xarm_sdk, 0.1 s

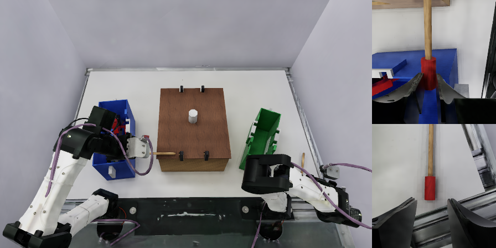R 68 -463 71, 74 -28 -62, -34 -94 2, 40. L 157 211 217, 20 -49 -85, -97 1 -24, 18. Camera -162 15 944, 51 -1 -86, -1 -100 0
right.set_servo_cartesian([68.3, -462.5, 70.6, 178.1, -51.9, -18.2])
right.set_gripper_position(396)
left.set_servo_cartesian([156.5, 211.5, 217.3, -164.4, -28.1, -97.9])
left.set_gripper_position(173)

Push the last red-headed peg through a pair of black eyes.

right.set_servo_cartesian([76.0, -457.6, 68.5, 180.6, -54.9, -20.1])
right.set_gripper_position(391)
left.set_gripper_position(0)
